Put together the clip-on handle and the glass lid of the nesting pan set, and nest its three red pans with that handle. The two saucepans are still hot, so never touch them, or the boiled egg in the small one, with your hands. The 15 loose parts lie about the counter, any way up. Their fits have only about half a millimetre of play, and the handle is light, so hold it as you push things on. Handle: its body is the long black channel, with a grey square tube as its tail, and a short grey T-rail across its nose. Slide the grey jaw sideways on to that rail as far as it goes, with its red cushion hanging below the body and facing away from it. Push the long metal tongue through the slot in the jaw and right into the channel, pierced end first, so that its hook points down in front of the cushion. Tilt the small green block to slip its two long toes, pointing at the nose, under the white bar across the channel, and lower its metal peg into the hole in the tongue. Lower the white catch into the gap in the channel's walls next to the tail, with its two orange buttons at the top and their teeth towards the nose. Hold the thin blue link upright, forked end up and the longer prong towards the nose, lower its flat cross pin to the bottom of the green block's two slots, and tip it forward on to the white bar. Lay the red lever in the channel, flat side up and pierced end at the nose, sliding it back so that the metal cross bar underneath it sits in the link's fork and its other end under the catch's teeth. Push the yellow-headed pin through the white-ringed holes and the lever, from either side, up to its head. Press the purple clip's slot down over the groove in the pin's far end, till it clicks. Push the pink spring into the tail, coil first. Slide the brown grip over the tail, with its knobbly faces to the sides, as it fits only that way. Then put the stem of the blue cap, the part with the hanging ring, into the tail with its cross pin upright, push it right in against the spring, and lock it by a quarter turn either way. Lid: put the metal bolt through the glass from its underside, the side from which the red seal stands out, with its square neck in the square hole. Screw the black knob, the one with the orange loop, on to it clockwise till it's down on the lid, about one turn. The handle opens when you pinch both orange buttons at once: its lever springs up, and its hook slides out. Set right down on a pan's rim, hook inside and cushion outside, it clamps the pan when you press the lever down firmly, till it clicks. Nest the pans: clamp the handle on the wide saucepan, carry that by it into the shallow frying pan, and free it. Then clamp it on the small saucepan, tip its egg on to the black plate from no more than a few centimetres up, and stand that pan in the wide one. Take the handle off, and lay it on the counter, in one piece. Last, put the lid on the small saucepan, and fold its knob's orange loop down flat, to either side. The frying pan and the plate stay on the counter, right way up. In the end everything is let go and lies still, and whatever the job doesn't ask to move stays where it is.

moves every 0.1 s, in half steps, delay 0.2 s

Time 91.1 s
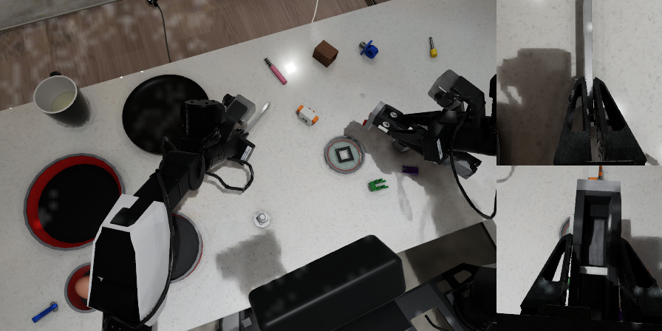C572 R567639314438567541564514576034 L500674326540572556581501441006

L497516497
L496510498
L496506498
L496504500
